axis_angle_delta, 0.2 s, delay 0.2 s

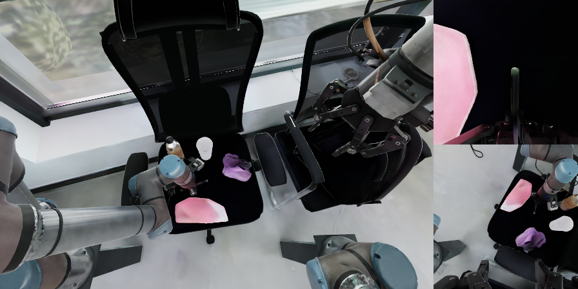R 258 -259 643, -2 17 -98, 83 56 8, 61. L 310 73 110, 5 -14 -99, 94 34 0, 9. Camera 88 -30 950, 47 -2 -88, -3 -100 0

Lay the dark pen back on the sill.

right position: 0.0 0.0 0.0; gripper: 6.1
left position: 0.0 0.1 7.2; rotation: 0.01 0.01 1.00 3.7; gripper: 0.0
